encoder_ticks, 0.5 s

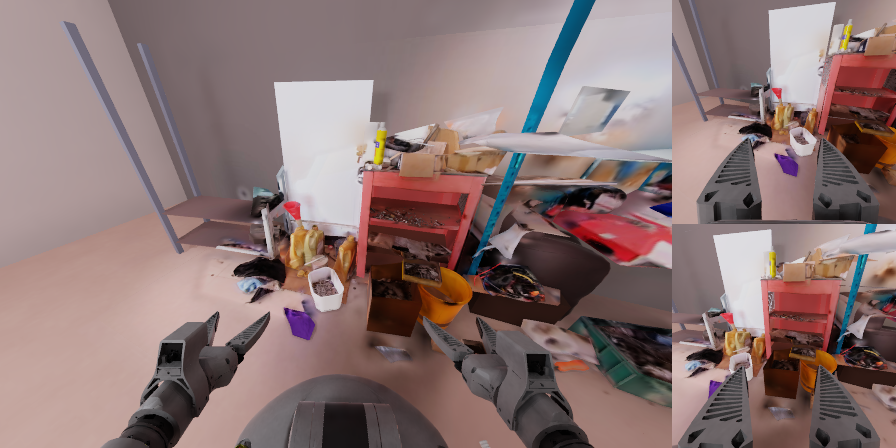R joints -129 3 8 -164 4 -16 5, 333 -263 103, 93 -1 -37, 0 -100 3, 119. L joints 128 -4 -8 -163 -6 17 -5, 335 260 96, 93 1 -37, 1 -100 2, 119. Base. Camera 37 24 548, 86 1 -50, 2 -100 1
584,2081,2144,187,2094,1864,2109,119,3503,2008,1957,197,1977,2237,1988,119,0,0,2048

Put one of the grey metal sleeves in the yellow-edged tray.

584,2081,2144,187,2094,1863,2109,119,3503,2008,1957,197,1977,2238,1988,119,25,-1,2074
